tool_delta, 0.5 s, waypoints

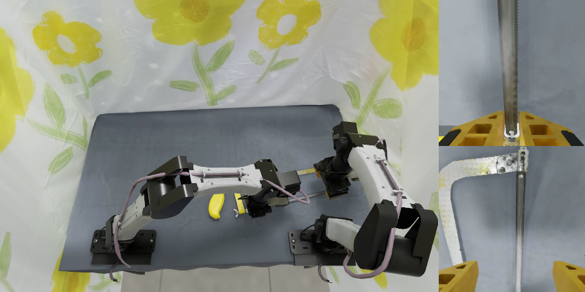R 317 789 307, -1 100 -1, 24 -1 -97, 57. L 92 844 248, -4 100 -1, 23 0 -97, 9. Camera 872, -2 87 50, 100 2 0

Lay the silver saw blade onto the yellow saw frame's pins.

R500500500500500500499 L499503502500496501491
